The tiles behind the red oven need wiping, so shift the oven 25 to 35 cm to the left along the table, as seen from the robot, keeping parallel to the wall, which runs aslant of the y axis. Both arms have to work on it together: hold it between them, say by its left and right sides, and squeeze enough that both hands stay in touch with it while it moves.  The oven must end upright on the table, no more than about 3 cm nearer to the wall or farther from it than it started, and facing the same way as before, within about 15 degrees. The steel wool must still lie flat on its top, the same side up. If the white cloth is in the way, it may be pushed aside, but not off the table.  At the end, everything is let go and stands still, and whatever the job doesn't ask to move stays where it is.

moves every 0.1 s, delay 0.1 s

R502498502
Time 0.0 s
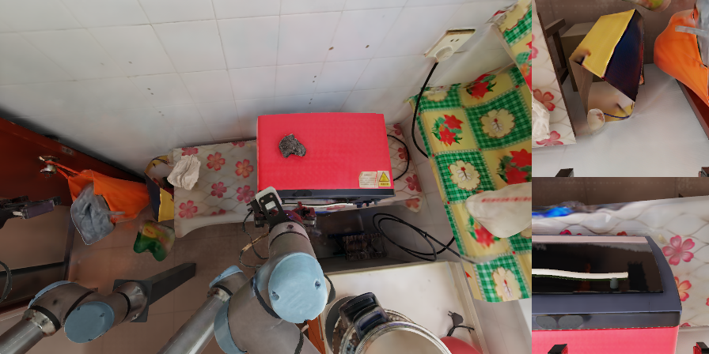C575 R511643272502587549400502500088 L343647277502589546400500503088

R509494509500499501500
R519487519500498502500
R533480532501497503500
R549474545501496505500
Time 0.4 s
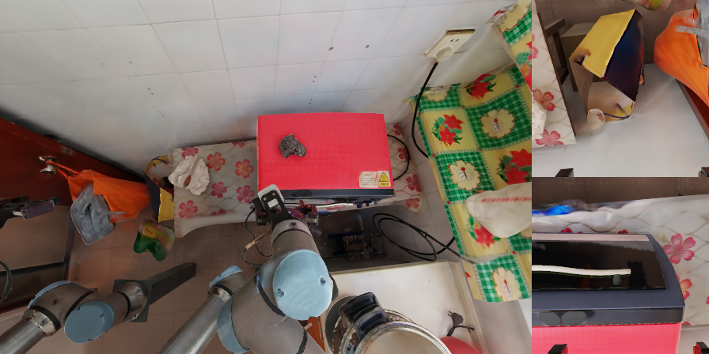C575 R513642273501587549400501499088 L343647277502589546400500503087

R565470557502496506500
R583470568502495507500
R600473577503495508500
R582481561503496507500
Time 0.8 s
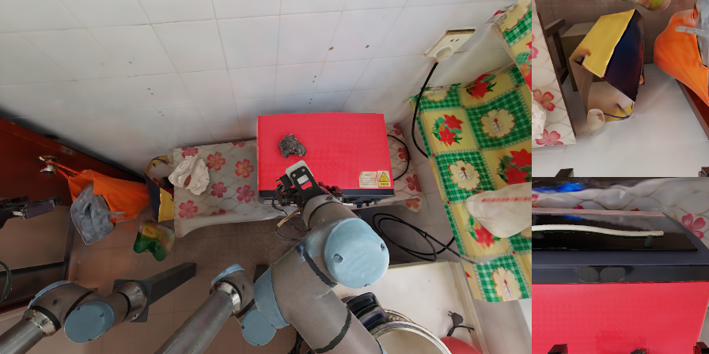C575 R530634288494587550400496495088 L343647277502589546400500503087

R594488565503495507500
R606497568504495508500
R587500554504496506500
R603509559505496507500
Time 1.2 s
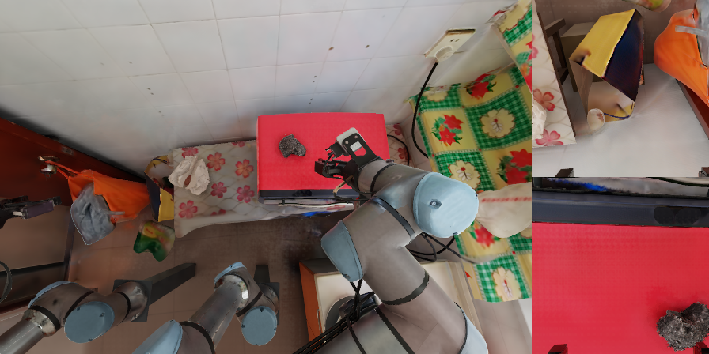C575 R550632302488585551401491492088 L343647277502589546400500503087

R616519560506496507500
R595518547505497506500
R608528549506497506500
R616539547507497507500
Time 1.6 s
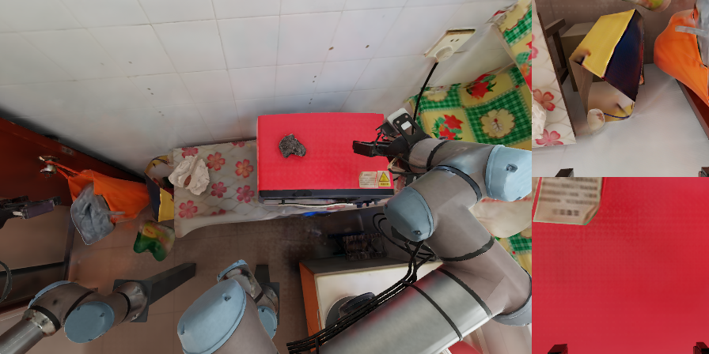C575 R577635317481582555402485488088 L343647277502589546400500503087

R593534537505498505500
R602544536506498505500
R604552532507498505500
R608560529507498506500
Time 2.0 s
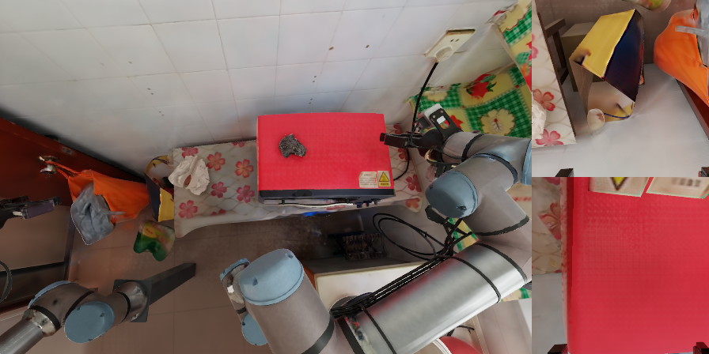C575 R602645327476578558403481485088 L343647277502589546400500503087

R585549521506499504500
R579550517506499504500
R569548513506500504500
R561545510505500503500
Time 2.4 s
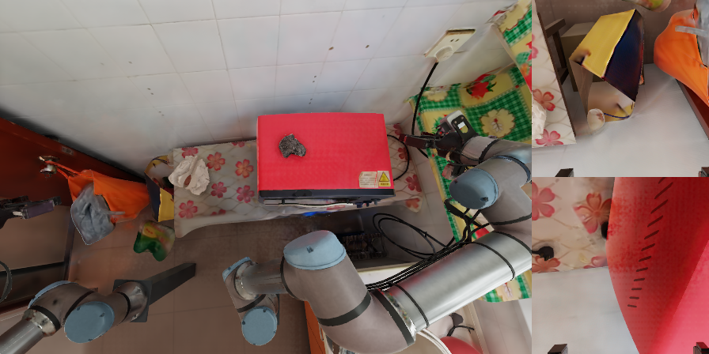C575 R621656332473574561404479483088 L343647277502589546400500503087

R548536507504500503500
R533525504503500502500
R519515502
R510508501
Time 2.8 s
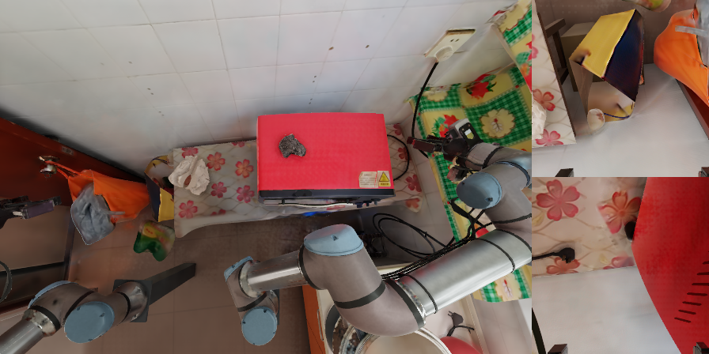C575 R634665334471571564404477482088 L343647277502589546400500503087

R505504501
R503502501
R502502501
hold
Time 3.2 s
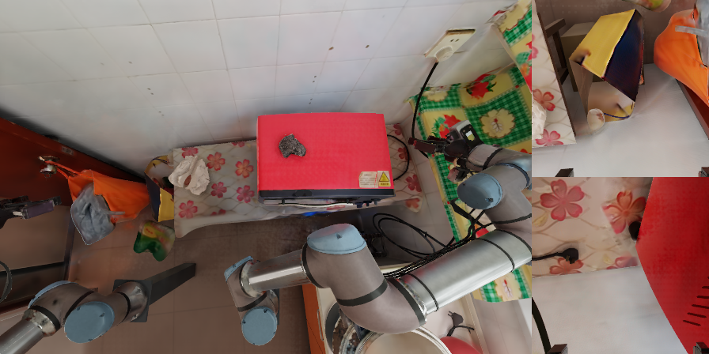C575 R635666334471571565404477482088 L343647277502589546400500503087

hold
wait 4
L503500503
L512499512501502498500
L526499525502504495500
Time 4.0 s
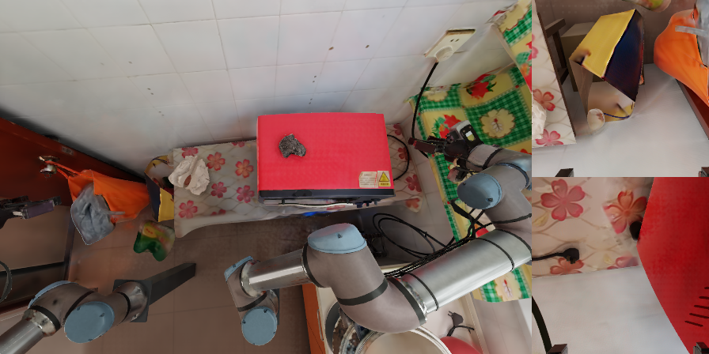C575 R636666334470570565404476482088 L343647277502589546400500503087

L543498542503506492500
L562498557504509489500
L580500571505512486500
L597503582506515484500
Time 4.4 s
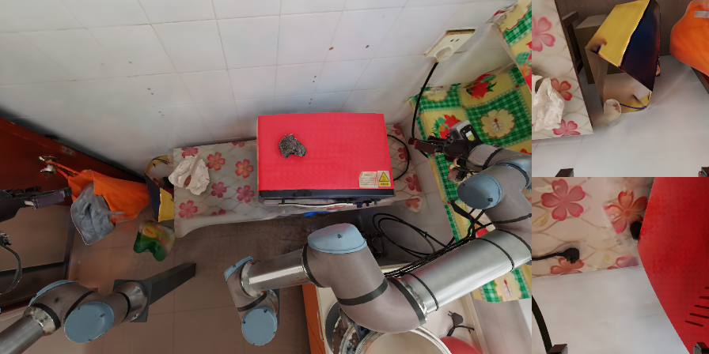C575 R636666334471570565404477482088 L354646288510587548401507508087

L579503565505512487500
L590506569505514485500
L602510571506515484500
L619515576507518481500
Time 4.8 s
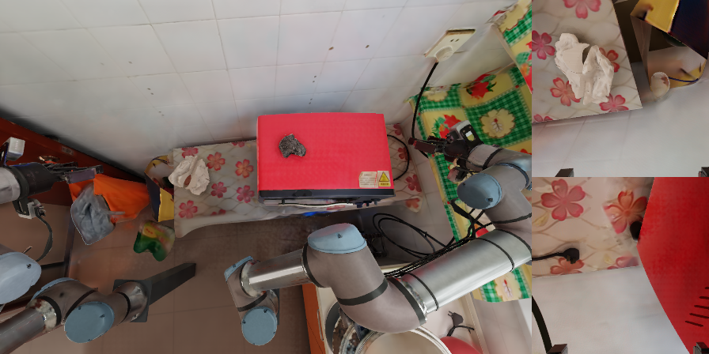C575 R636666334470570565404476482088 L373647303525583549403518518087

L597513560506515485500
L606518559506517483500
L612524555506518483500
L590520542505515486500
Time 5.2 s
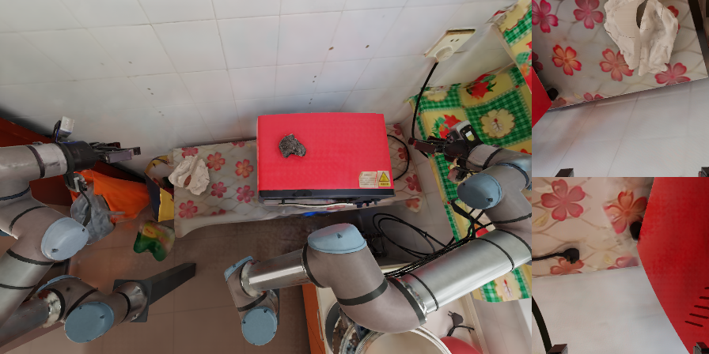C575 R636666334471570565404476482088 L399651319543576549410529532087

L599526540505517485500
L604532534505518484500
L611538530506520483500
L613544524506521482500
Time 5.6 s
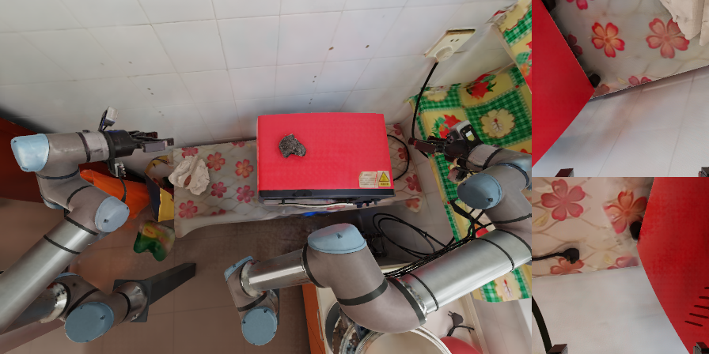C575 R636666334471570565404477482088 L423657330559568545420539546087

L607546516506521483500
L595545508505520485500
L580542502505518487500
L564535498504514489500
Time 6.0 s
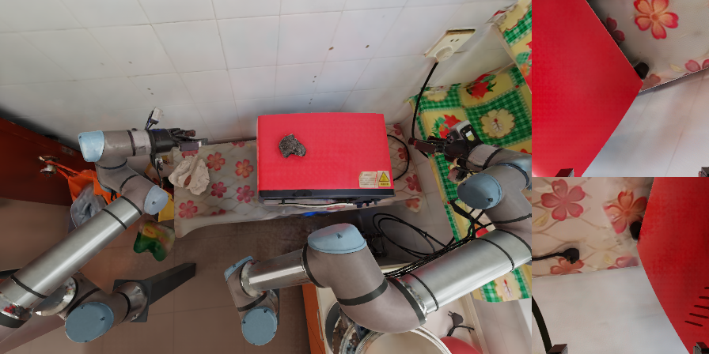C575 R636666334471570565404477482088 L449668335574556536435547560087

L546527497503511492500
L529517497502507495500
L517510498501504497500
L509505499
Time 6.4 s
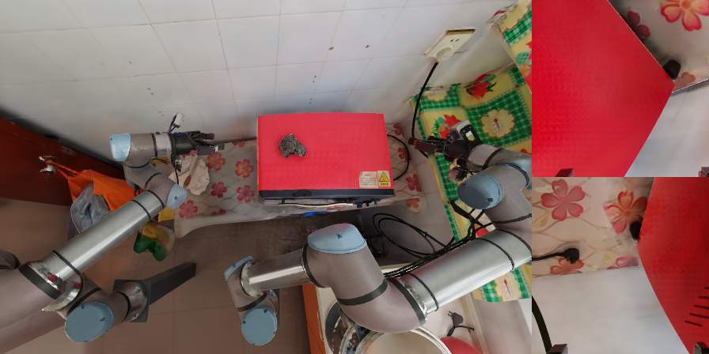C575 R636666334471570565404477482088 L461675334582549530446549568087

L505503500
L503501500
hold
hold
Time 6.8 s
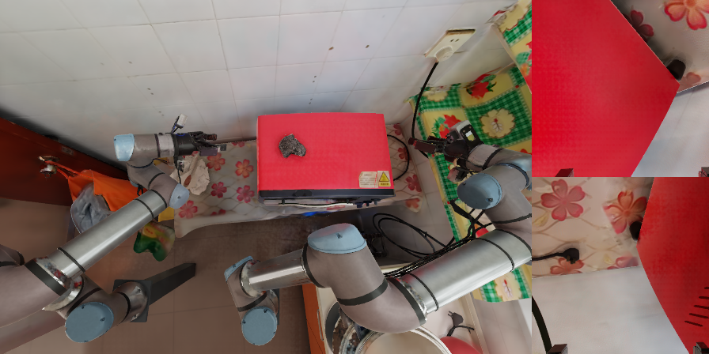C575 R635666334471570565404476482088 L462676334582549529446550568087

hold
hold
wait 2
R498505501499499500460 L502501501500500500460
R497511501499499501460 L505502502500500500460
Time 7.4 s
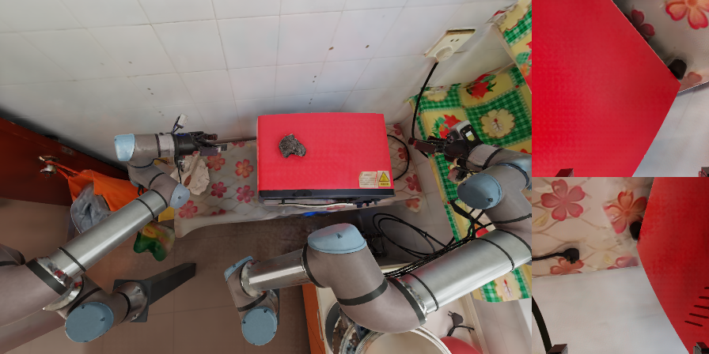C575 R635666334471570565404476482088 L463675334582548529447550568087

R495516502499498502460 L508504503500500500460
R494521503499498502490 L510505504
R494525503499498503460 L511505504500500500460
R494525503499498503460 L512505504500500500460
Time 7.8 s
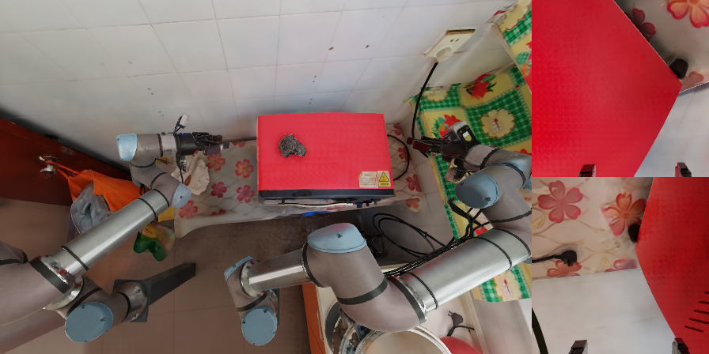C575 R635669334469571564405476481056 L464676335583548529447550569053

R494525503499497503460 L512505504500500500460
R493525503499497503460 L512505505500500500460
R493526503499497503461 L512505505500500500461
R492526503499497504473 L512505505500500500476
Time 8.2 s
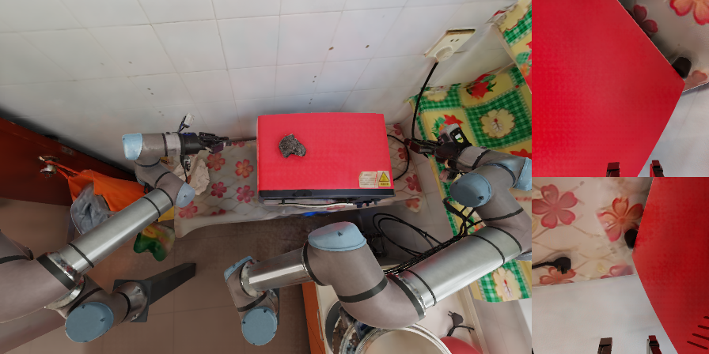C575 R633675335466570562406473479013 L468677336583548529447550569011

R492526503499498504487 L512505505500500500489
R492526503499498504492 L512505504500500501493
R492525503499498504500 L512505504
R492525503499498503500 L512505504
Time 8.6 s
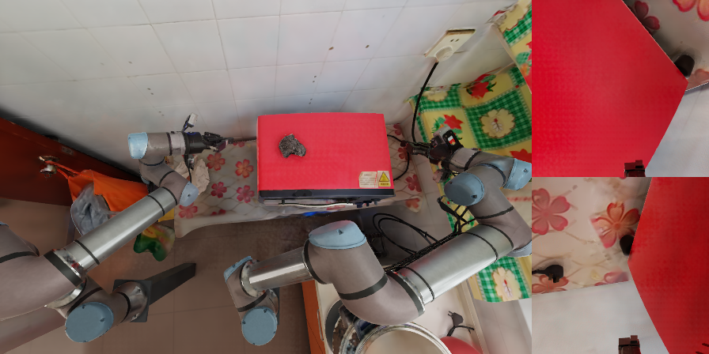C575 R631680335463570561407471478000 L470678337583548529447550569000

R492525503499497503500 L512506505
R492525503499497503500 L512506505
R492525503499497503500 L512506505
R491525503499498504500 L512505505
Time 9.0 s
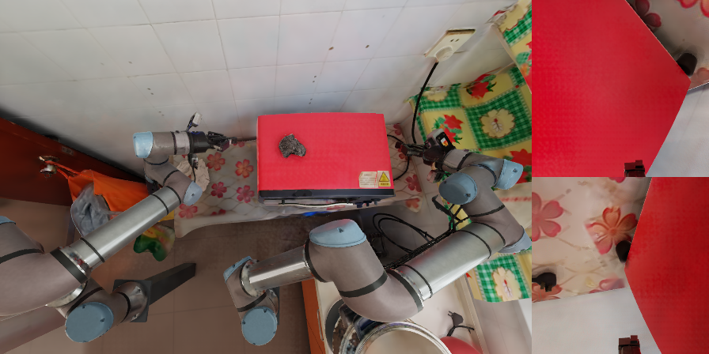C575 R630685336460569560408468476000 L473680338582549529447549569000

R491525503499498504500 L512505504
R490525503499498504500 L512505504
R490525503499498503500 L512505504
R490525503499497503500 L512505505
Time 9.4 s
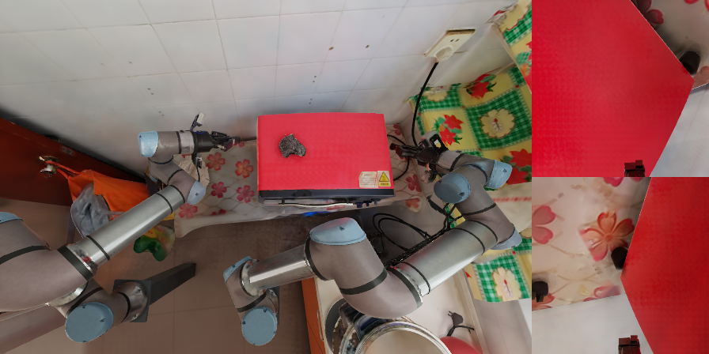C575 R627691337457569559410465475000 L477681339582549529447549569000

R490525503499497503500 L512505505
R490525503499497503500 L512505505
R489525502499497503500 L512505505
R489525502499498504500 L512505505
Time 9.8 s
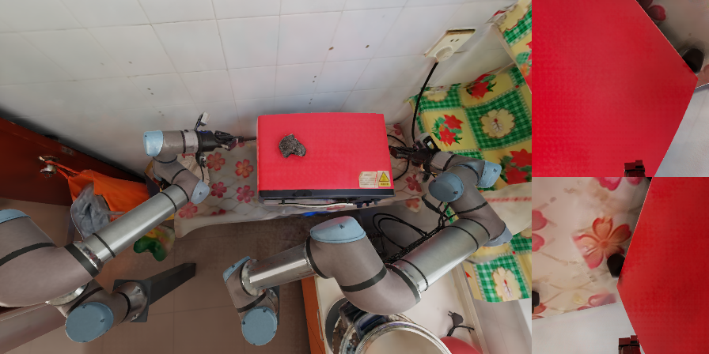C575 R625696337454568557411463473000 L480682340582549529447549569000

R489524502499498504500 L512505505
R488524502499498504500 L512505504
R488524502499498503500 L512505504
R488523502499498503500 L511505504
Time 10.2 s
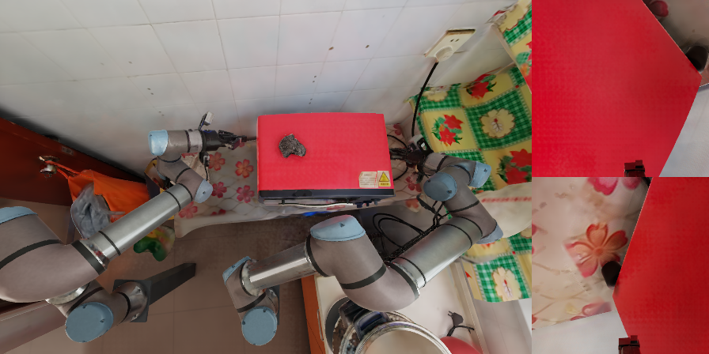C575 R623701338452567556412461472000 L482683341582549529447549569000

R490519502499498502500 L509504504
R491517502499498502500 L508504504
R491516502499498502500 L508504503
R492515501499498502500 L507504503
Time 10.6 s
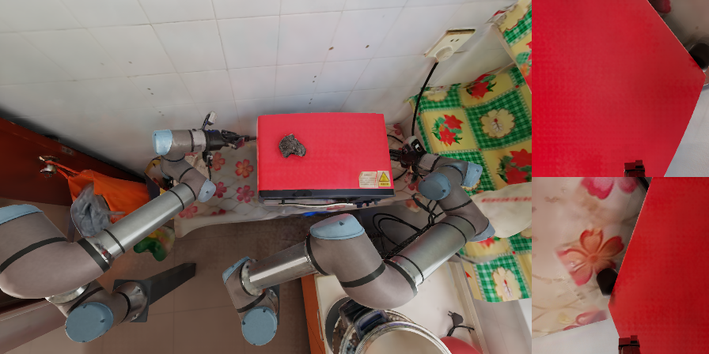C575 R620705338450567555414459471000 L485684342582549529447549569000

R491515501499498502500 L507504503
R491515500 L507503503
R491514500499499502500 L507503503
R492513500 L506503502
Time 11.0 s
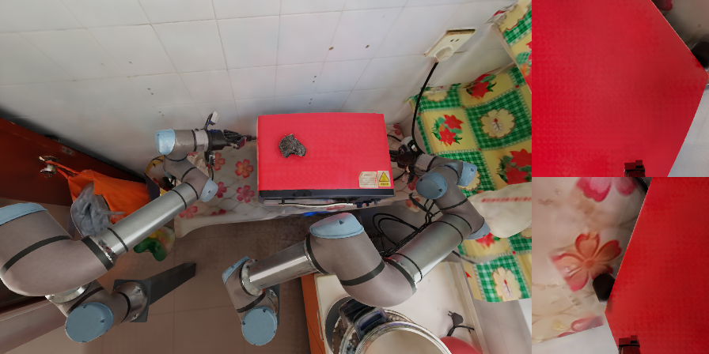C575 R618708338448566554415458470000 L486685342582549529447549569000

R493512500500499502500 L505503502
R494511501 L505503502
R494510501 L504502502
R494510501500499502500 L504502502
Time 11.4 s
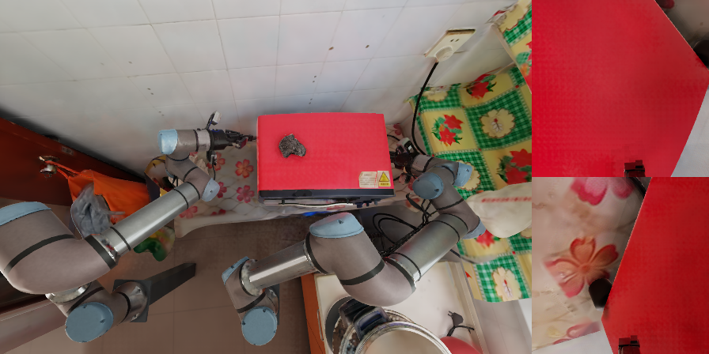C575 R616710338447566553415456469000 L488685343582549529447549569000

R494509501 L504502502
R495508500 L503502502
R495507500 L503502501
R496507500 L502502501
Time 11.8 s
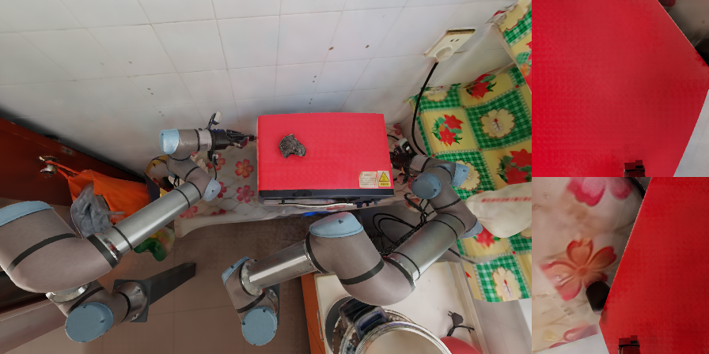C575 R615712338446565553416455469000 L489686343582549529447549569000

R496506500499499501500 L502502501
R496506501 L502501501
R496505501 L502501501
R497506500 L502501501
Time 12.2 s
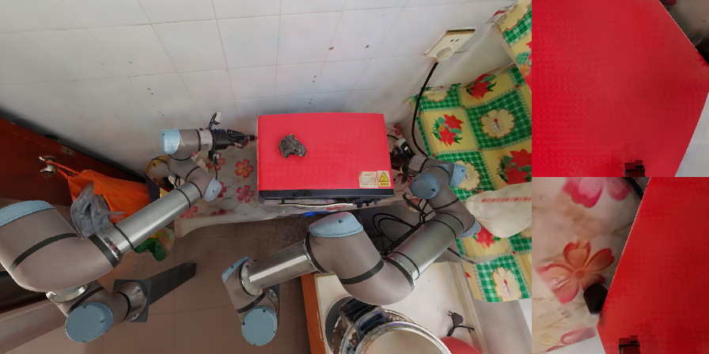C575 R614712338445565552416455469000 L489686343582549529447549569000

R497505500 L502502501
R497505500 L502502501
R497506500500499501500 L502502501
R497506500 L502502501
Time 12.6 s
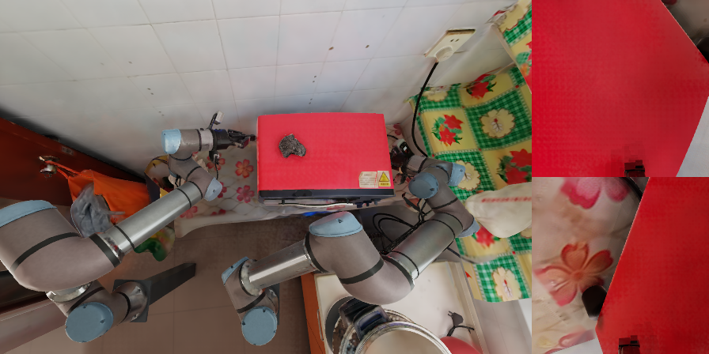C575 R614713338445565552417455469000 L490686344582549529447549569000

R497505500 L502502501
R496506500 L502502501
R497505500 L501501501
R497504500
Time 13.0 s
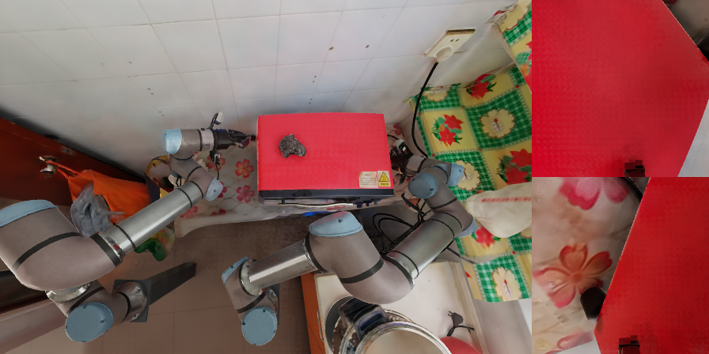C575 R613714338444565552417454468000 L491686344582549529447549569000

R498503501
R499502501
hold
hold
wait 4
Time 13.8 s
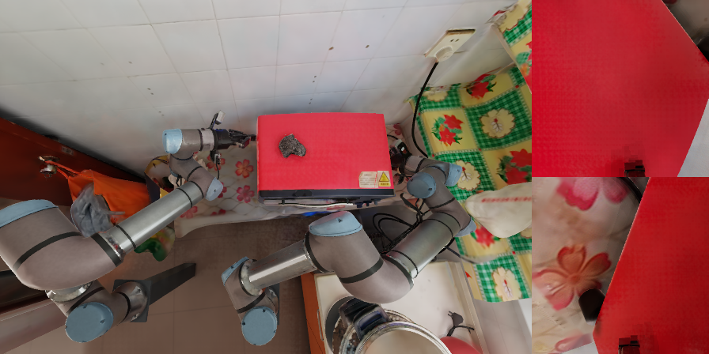C575 R613715339444565552417454468000 L491687344582549529446549569000

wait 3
L501500500
R500500500
R499500500 L502501501
R499501501 L503501501
R498502501 L503501501
R498502501 L503501501
R497502501 L503501501
R497502501 L503501501
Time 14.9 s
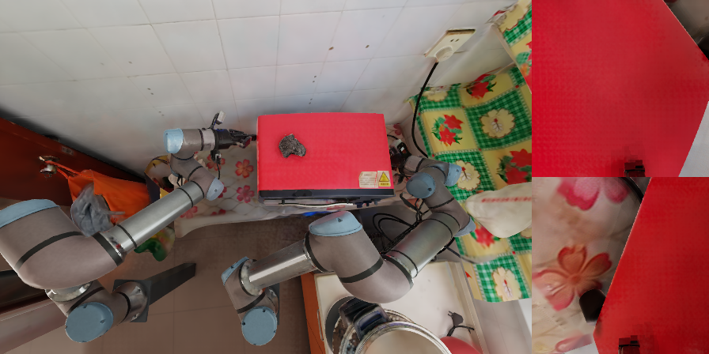C575 R613715339444565552417454468000 L491687344582549529446549569000

R496502502 L503501500
R496502502 L503501500
R496501502 L503501500
R496501502 L502500500
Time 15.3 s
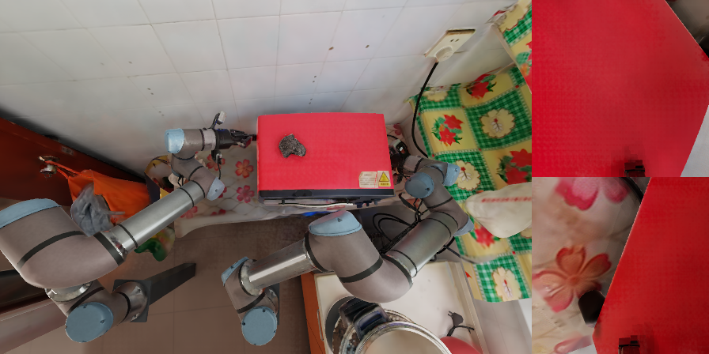C575 R612716339444565552417454468000 L492687344582549529446549569000

R497500501
R497499501 L502499500
R497498501 L502498499
R497497500 L502497499
